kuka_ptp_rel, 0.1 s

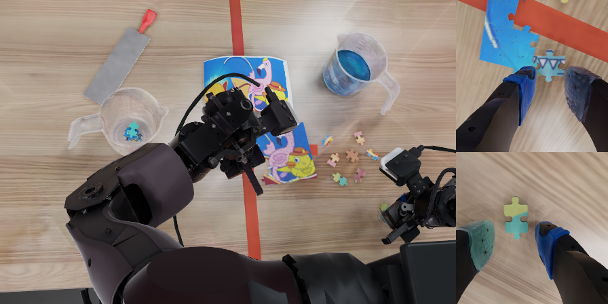R joints 4 56 -52 85 46 2 -26, 177 -230 12, 17 13 -98, 58 -81 -1, 26. L joints -39 -17 66 67 -31 -21 56, 269 32 34, 8 -20 -98, -92 -39 1, 19. Camera 2 199 853, 31 -18 -93, -6 -98 17

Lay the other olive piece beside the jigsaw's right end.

R: GRIP(27.2)
L: PTP_REL {A1 -0.04, A2 -2.25, A3 -1.61, A4 3.42, A5 -1.72, A6 1.24, A7 2.28}
L: GRIP(16.4)
